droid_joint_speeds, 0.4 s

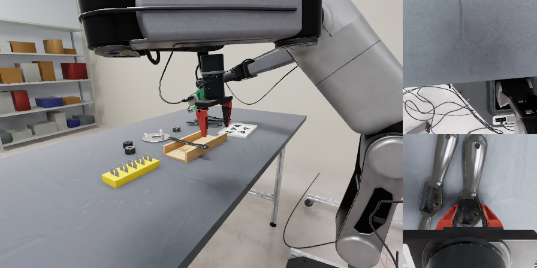R joints 25 152 -126 -5 -78 10, 549 -347 21, -5 2 -100, -27 96 3, 35. L joints -35 128 -18 5 88 -101, 179 223 184, -8 -5 -100, -16 -98 7, 98. Camera -85 760 353, 48 -82 -30, -86 -51 0

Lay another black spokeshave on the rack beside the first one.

[0.13, -0.15, 0.84, -0.06, -0.16, 0.83, 0.75, 0.00, 0.00, 0.00, 0.00, 0.00, 0.00, 0.00]
